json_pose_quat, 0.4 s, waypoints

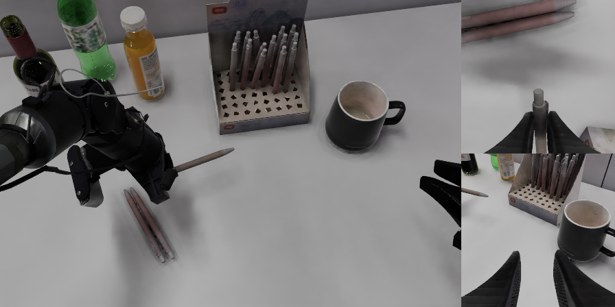R 244 -259 169, 74 57 -36, 61 -79 -1, 25. L 348 91 83, 11 -31 -94, 97 23 4, 11. Camera 13 38 697, 49 -7 -87, -13 -99 0
{"right": {"position": [0.244, -0.259, 0.169], "rotation": [0.184, -0.781, -0.264, -0.535], "gripper": 0.025}, "left": {"position": [0.348, 0.091, 0.083], "rotation": [0.142, 0.613, 0.772, -0.088], "gripper": 0.011}}

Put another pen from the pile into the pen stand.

{"left": {"position": [0.347, 0.086, 0.096], "rotation": [0.153, 0.617, 0.767, -0.086], "gripper": 0.000}}
